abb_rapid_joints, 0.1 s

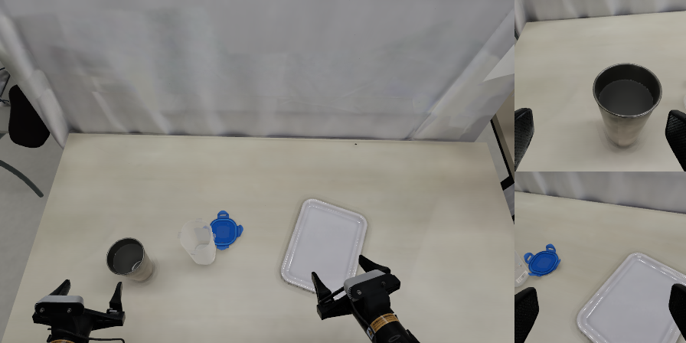R joints 25 39 -32 -8 28 12, 230 -204 269, 79 34 -51, 35 -93 -8, 99. L joints 2 24 -15 2 27 4, 199 305 214, 85 5 -52, -1 -99 -12, 99. Camera 64 -37 992, 47 0 -88, 1 -100 1
T_ROB_R: MoveAbsJ [24.9,38.9,-31.8,-7.8,27.6,11.9], vmax, fine, tool0;
T_ROB_R: g_MoveTo 99.4;
T_ROB_L: MoveAbsJ [1.8,23.6,-15.4,1.7,27.0,3.8], vmax, fine, tool0;
T_ROB_L: g_MoveTo 99.4;

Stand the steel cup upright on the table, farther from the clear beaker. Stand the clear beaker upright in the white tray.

T_ROB_R: MoveAbsJ [29.7,49.1,-40.3,-8.3,30.0,12.3], vmax, fine, tool0;
T_ROB_L: MoveAbsJ [0.0,30.2,-20.1,0.5,31.7,2.8], vmax, fine, tool0;
